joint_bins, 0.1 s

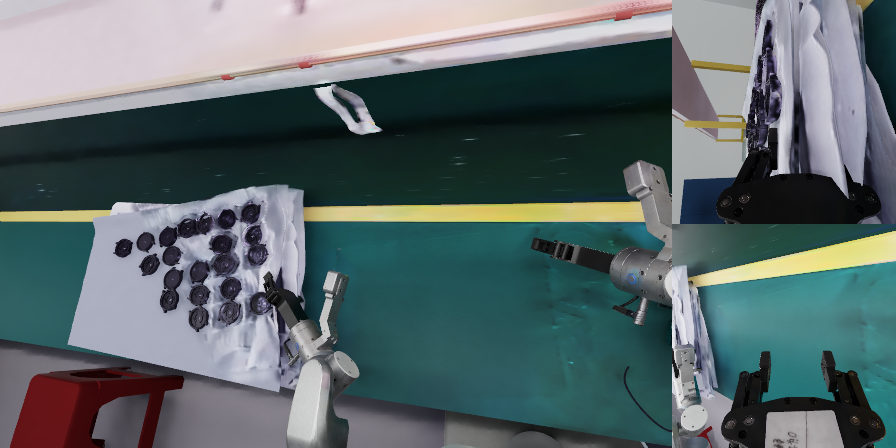R joints 39 46 -40 -128 148 19 -70, 378 -27 193, 38 59 -71, 0 -77 -64, 46. L joints 41 22 -12 -124 45 45 9, 317 508 105, 70 70 -16, 1 -24 -97, 25. Camera 157 -7 945, 30 40 -87, 14 -91 -38

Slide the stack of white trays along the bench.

128 128 128 128 128 128 128 167 126 128 132 134 135 131 134 93
